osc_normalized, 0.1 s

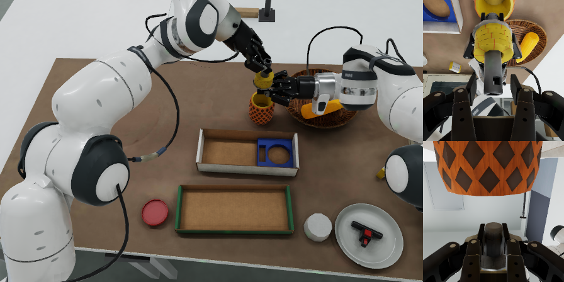R 679 -30 166, -5 100 0, -100 -5 0, 26. L 682 -41 269, 3 -64 -76, 100 5 0, 49. Camera -4 16 949, 52 10 -85, 10 -99 -6

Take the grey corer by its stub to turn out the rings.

[-0.001, 0.003, 0.000, 0.000, 0.000, 0.000, 1.00, -0.001, 0.047, 0.063, 0.000, 0.000, 0.000, -0.10]
